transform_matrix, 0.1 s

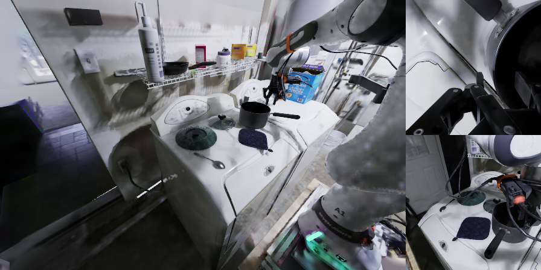R 507 -371 145, 1 1 -100, 62 78 1, 43. Camera 79 477 499, 65 -49 -58, -59 -81 1
matrix: -0.784 0.621 0.006 0.507 0.621 0.784 0.005 -0.371 -0.001 0.008 -1.000 0.145; gripper: 0.043

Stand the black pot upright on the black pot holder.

matrix: -0.780 0.626 0.004 0.502 0.626 0.780 0.002 -0.368 -0.002 0.004 -1.000 0.106
